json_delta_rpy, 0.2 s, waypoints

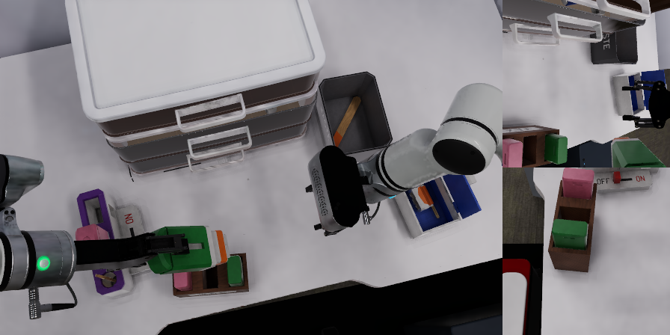R 304 -112 164, 5 34 -94, 100 -1 5, 54. L 263 110 311, -1 -71 -70, -1 -70 71, 33. Camera 159 27 978, 27 -6 -96, -21 -98 0

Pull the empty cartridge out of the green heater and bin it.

{"right": {"position": {"x": -42.2, "y": 133.5, "z": 132.0}, "rotation": {"roll": 24.8, "pitch": 2.7, "yaw": 1.0}}, "left": {"position": {"x": 0.0, "y": -0.1, "z": 0.2}, "rotation": {"roll": 0.0, "pitch": -0.1, "yaw": 0.0}, "grip": 0.00}}
